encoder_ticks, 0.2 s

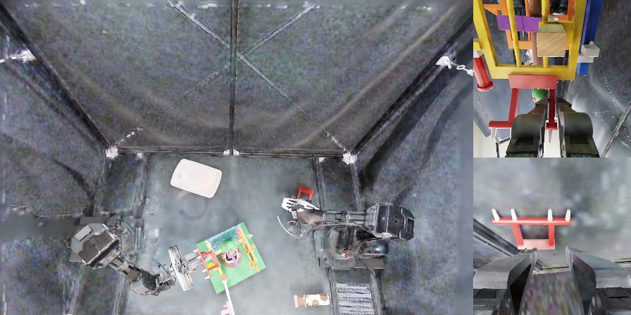R joints -17 -11 57 -47 52 -58, 188 -310 60, 55 -18 -82, 31 95 0, 31. L joints -42 16 49 114 95 -157, -77 86 211, 45 -86 25, 89 46 -2, 7. Camera -197 -1 1249, 44 -2 -90, 2 -100 3
1852,1928,2699,1518,2644,1390,31,1573,2228,2610,3346,3134,260,7

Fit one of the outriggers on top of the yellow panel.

1852,1928,2699,1518,2644,1390,31,1572,2239,2611,3343,3134,254,0
